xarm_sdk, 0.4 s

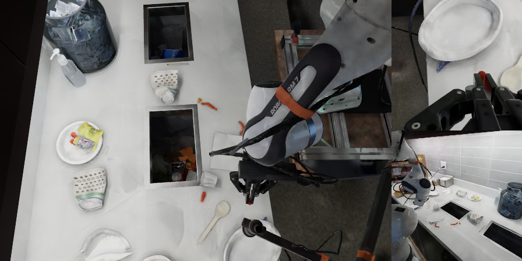R 278 393 85, 4 64 -77, 100 -6 1, 9. Camera 431 499 904, 0 -36 -93, -100 0 0
arm.set_servo_cartesian([277.9, 393.3, 84.5, 179.5, -40.1, 86.8])
arm.set_gripper_position(92)

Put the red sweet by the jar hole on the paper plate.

arm.set_servo_cartesian([250.3, 440.0, 67.7, 178.7, -41.6, 84.1])
arm.set_gripper_position(3)
